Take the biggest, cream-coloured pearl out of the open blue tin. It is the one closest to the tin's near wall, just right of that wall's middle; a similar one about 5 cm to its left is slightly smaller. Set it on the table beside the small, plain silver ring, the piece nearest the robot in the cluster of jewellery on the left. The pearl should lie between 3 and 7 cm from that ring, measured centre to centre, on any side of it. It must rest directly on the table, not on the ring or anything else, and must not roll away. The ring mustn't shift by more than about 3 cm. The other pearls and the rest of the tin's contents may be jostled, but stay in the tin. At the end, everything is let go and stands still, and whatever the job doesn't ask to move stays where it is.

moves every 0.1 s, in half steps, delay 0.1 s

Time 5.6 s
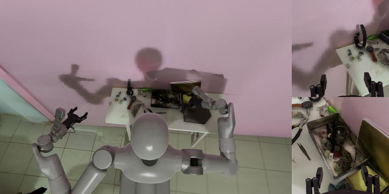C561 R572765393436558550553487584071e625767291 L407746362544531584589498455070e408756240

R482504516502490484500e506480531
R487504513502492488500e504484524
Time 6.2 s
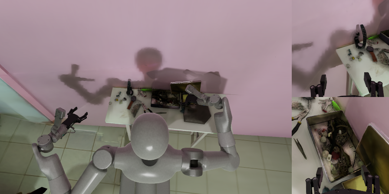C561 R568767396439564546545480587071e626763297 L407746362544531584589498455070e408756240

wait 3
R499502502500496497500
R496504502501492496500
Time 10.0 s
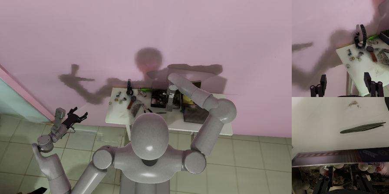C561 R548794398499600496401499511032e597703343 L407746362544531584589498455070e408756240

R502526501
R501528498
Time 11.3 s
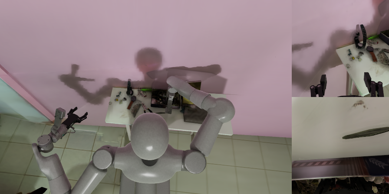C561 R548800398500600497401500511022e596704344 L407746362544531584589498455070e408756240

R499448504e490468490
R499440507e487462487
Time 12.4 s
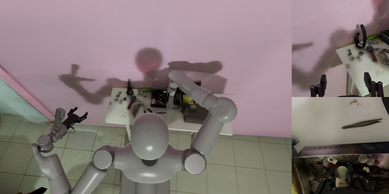C561 R549786399500600497401500512022e594696341 L407746362544531584589498455070e408756240

R499496502
hold
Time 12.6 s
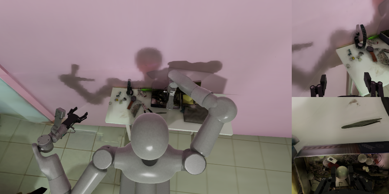C561 R549786399500600497401500512022e594696340 L407746362544531584589498455070e408756240

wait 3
R490498500499506502490
R477494500496510505490
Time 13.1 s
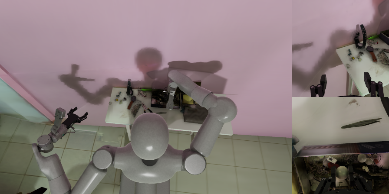C561 R548786399499600496401500512022e593695341 L407746362544531584589498455070e408756240

R453490498494520508490
R431488496491530511490
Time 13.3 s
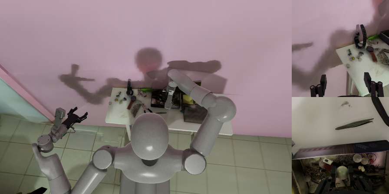C561 R545785399496600495402497518022e592695341 L407746362544531584589498455070e408756240

R401490495488540516490
R381492495485548519490
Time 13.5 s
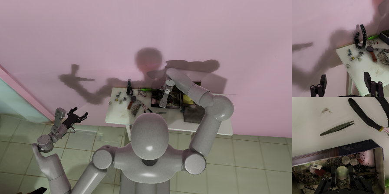C561 R536783398490599492405493531022e588695343 L407746362544531584589498455070e408756240

R371500492484550520490
R368504492484552520490
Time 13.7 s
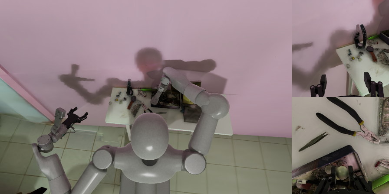C561 R523782398481597489414488549022e584696345 L407746362544531584589498455070e408756240

R365506492484552520490
R364506491483552522490
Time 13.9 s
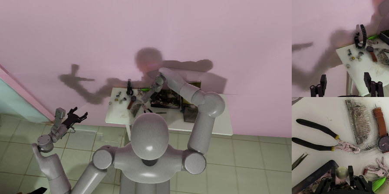C561 R510782398471595488426485566022e580697347 L407746362544531584589498455070e408756240

R365508490483552522490
R368510489483552522490
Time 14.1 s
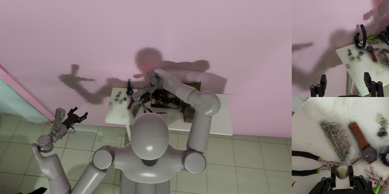C561 R496783397460591489442484580022e576700349 L407746362544531584589498455070e408756240

R366516488483552522490e476556527
R366522485481552521490e478572528
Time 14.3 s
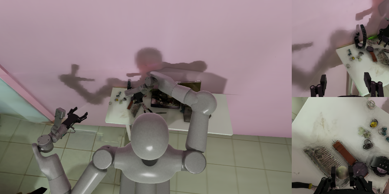C561 R482783398451587494461485591022e573703351 L407746362544531584589498455070e408756240

R368530479478550524490
R373534480481550523490
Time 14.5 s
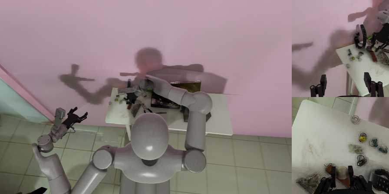C561 R465785397442581501486490599022e570712354 L407746362544531584589498455070e408756240

R394534482483542518490
R412534479486532514490
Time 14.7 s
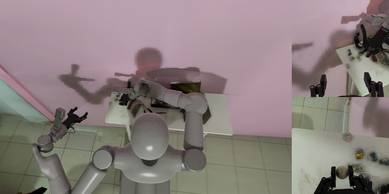C561 R457787397438578506501493600022e567717356 L407746362544531584589498455070e408756240

R440524488490522510490e477568507
R463518489492512507490e486558504
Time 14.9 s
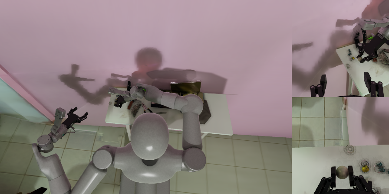C561 R449790396435575510511497599022e564723357 L407746362544531584589498455070e408756240

R483508496496506505490
R495506496
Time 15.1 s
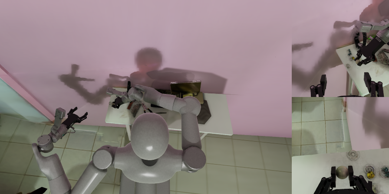C561 R446791395434574510515500599022e563728357 L407746362544531584589498455070e408756240

hold
hold
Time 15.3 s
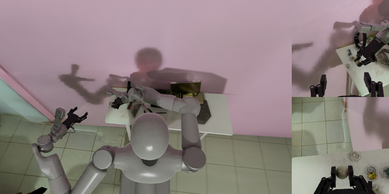C561 R446792395434574510515500599022e562729357 L407746362544531584589498455070e408756240

hold
R500510500
R500522500
R500532500
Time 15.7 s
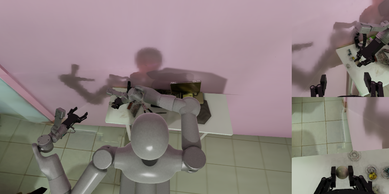C561 R445793395433574510515500599022e562729357 L407746362544531584589498455070e408756240

R500538500
R501534498
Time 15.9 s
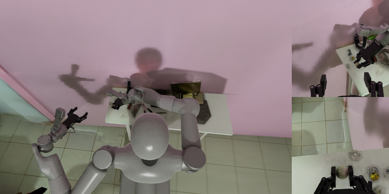C561 R445796395433574510515500599022e562731357 L407746362544531584589498455070e408756240

R501526498e500526500
R502518501e501524498
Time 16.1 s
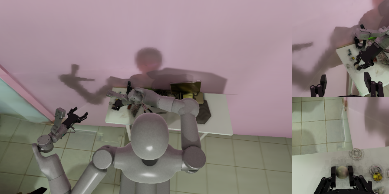C561 R445799394434574510515500599022e562733357 L407746362544531584589498455070e408756240

R500512500
R502506501
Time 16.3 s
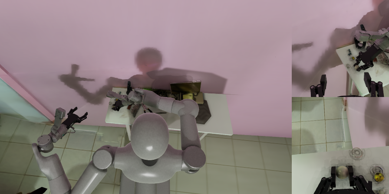C561 R445800394434574510515500599022e562735357 L407746362544531584589498455070e408756240

hold
hold
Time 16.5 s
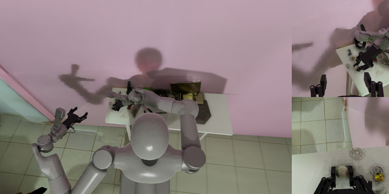C561 R445800394433574510515500599022e562735357 L407746362544531584589498455070e408756240

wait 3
R502502501500500500521
R502502501500500500521
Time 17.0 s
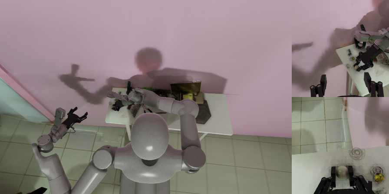C561 R445800394433574510515500599024e562735357 L407746362544531584589498455070e408756240

R501502498500500500516
hold
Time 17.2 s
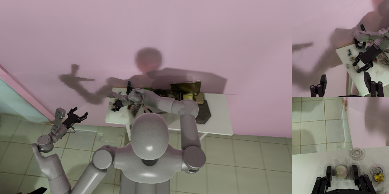C561 R445800394433574510515500599039e562735357 L407746362544531584589498455070e408756240

hold
hold
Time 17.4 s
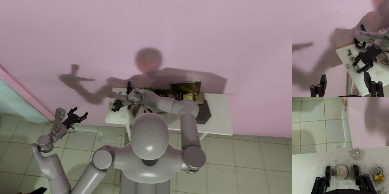C561 R445800394433574510515500599041e562735357 L407746362544531584589498455070e408756240

hold
R504490498
R507480498
R518452497
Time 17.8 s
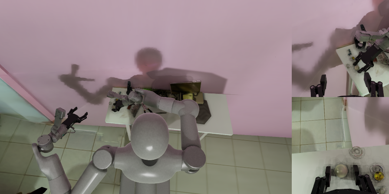C561 R446800394434574510515500599041e563735357 L407746362544531584589498455070e408756240

R527424496
R537416499
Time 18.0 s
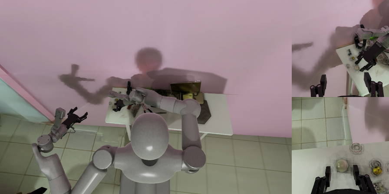C561 R449796393435575510515500599041e566733357 L407746362544531584589498455070e408756240

R542420495e553478494
R532438495e541488494
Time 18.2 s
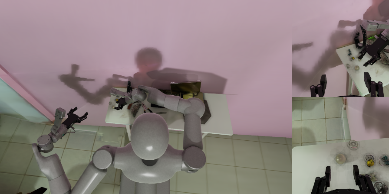C561 R455787393435575510516500599041e572729357 L407746362544531584589498455070e408756240

R518456497
R505476497
